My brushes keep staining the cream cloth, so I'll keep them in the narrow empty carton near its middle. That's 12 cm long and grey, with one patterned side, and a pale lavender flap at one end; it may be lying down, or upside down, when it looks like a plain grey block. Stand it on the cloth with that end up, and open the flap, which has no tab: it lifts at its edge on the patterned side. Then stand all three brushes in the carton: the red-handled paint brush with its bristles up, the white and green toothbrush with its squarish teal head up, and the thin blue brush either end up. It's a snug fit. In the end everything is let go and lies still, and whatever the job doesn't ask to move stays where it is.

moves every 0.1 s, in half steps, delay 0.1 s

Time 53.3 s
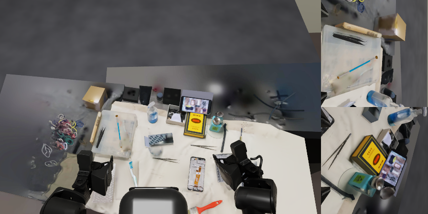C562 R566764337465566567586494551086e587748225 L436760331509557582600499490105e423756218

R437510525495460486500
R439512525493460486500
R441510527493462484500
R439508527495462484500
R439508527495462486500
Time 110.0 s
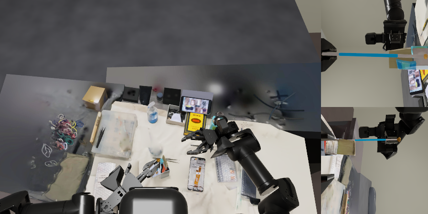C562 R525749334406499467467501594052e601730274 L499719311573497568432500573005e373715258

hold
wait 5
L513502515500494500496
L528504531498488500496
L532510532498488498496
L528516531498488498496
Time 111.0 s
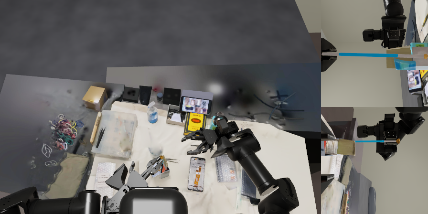C562 R525749334406499467467501594052e601730274 L503720315569497572428500569005e378721262

L515532519498492500496
L504542506
L498550496
L498548494
L498554492
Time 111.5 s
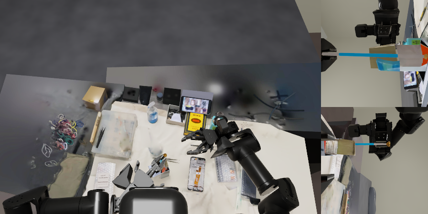C562 R525749334406499467467501594052e601730274 L505728317567497575425500567005e382727263

L497562490
L497568490
L497564490
L498552492
L500540492
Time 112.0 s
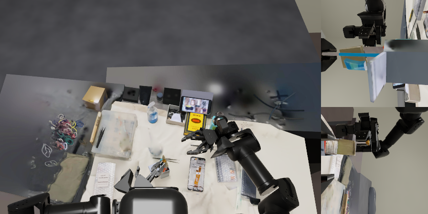C562 R525749334406499467467501594052e601730274 L504743316567498575425501567005e383731260

L500532494
L500528494
L500522496
L498524496
L498528496
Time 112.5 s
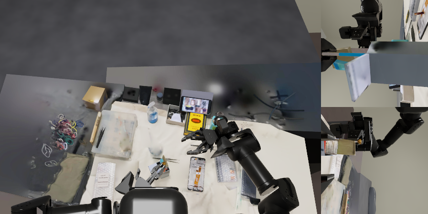C562 R525749334406499467467501594052e601730274 L504746315567496575425501567005e384732258

L498532496
L498536494494500504496
L496540494494500506496
L496542494494500506496
L496540494494500506496
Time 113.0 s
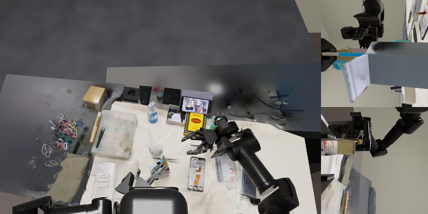C562 R525749334406499467467501594052e601730274 L504747315567493574426502567005e385733258

L496540494492500508496
L496540494492500508496
L496540494492500508496
L496540494492500508496
L496540494492500508496
L496540496492500508496
L496540496492500508496
L496540496492500508496
L494540496492498508496
L494540496492498508496
L494540496492498508496
L494540496492500508496
L494528494494500506496
L492516494496500504496
L492506494
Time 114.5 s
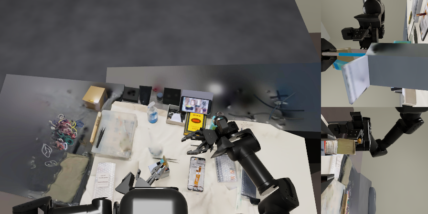C562 R525749334406499467467501594052e601730274 L504747314567493574426502567005e385733258

L492496496500498502496
L494498496
hold
L498510498
L498518498
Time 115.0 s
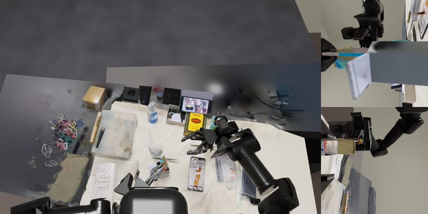C562 R525749334406499467467501594052e601730274 L503747314567493574426500567005e384732257

L500518498
L502516498
L500514498
L500516496
L500510496
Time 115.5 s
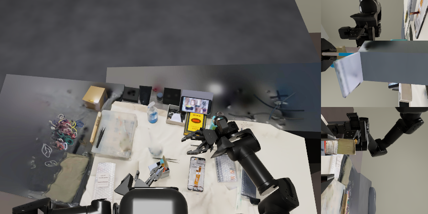C562 R525749334406499467467501594052e601730274 L503750314566493574425500567005e385733257

L500510496
L500512498
L500516498
L500510498
L500504498
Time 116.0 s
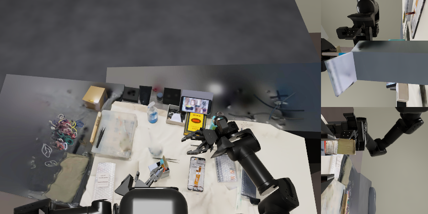C562 R525749334406499467467501594052e601730274 L503753314566494574425500567005e385734257

L502500496
hold
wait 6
L500500500498500500514
L500500500500500500509
L498502502500500500507
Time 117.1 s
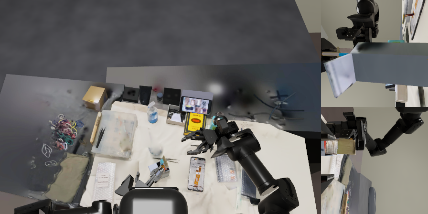C562 R525749334406499467467501594052e601730274 L503753313567494574426501567009e385734257

L498502502
hold
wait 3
L483496483
L468492464
L462492454
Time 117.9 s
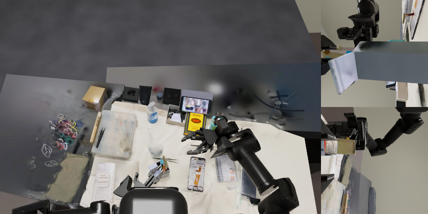C562 R525749334406499467467501594052e601730274 L501753312567494574426501567013e384733255

L468490458
L472492467
L479494473
L485496483
L489496485
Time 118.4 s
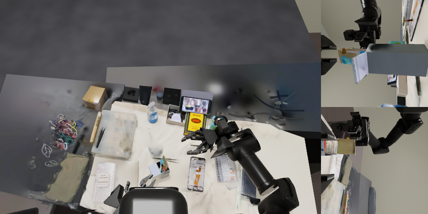C562 R525749334406499467467501594052e601730274 L493751303567494574426501567013e377727250

L489494487
L489496487
L489496489
L491498488
L491498488
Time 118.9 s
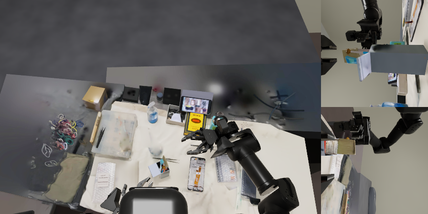C562 R525749334406499467467501594052e601730274 L491750300567494574426501567013e376724248

L491496488
L494496492
L498498496
hold
hold
